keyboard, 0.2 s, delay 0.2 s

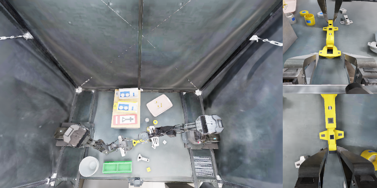R 89 1105 135, -39 91 -12, -21 4 98, 14. L -42 1117 101, 82 52 23, 27 1 -96, 49. Camera 1135, 2 90 44, 100 -3 0

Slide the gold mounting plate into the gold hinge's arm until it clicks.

R> w1 x14 L> x42
